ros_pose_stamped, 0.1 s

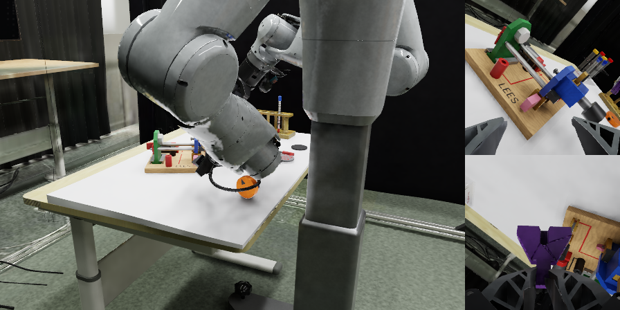R 370 -273 163, 64 1 -77, -48 79 -39, 12. L 312 -66 85, 73 -62 -29, -37 -72 59, 54. Camera -139 736 389, 41 -85 -32, -90 -43 0
right_pose: {position: {x: 0.3696, y: -0.2733, z: 0.1629}, orientation: {x: -0.307, y: 0.889, z: -0.107, w: 0.322}}
right_gripper: {position: 0.0115}
left_pose: {position: {x: 0.3120, y: -0.0665, z: 0.0849}, orientation: {x: 0.804, y: -0.015, z: 0.461, w: 0.375}}
left_gripper: {position: 0.0537}

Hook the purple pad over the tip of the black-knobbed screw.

right_pose: {position: {x: 0.3947, y: -0.2121, z: 0.1851}, orientation: {x: -0.250, y: 0.898, z: 0.002, w: 0.363}}
right_gripper: {position: 0.0000}
left_gripper: {position: 0.0550}
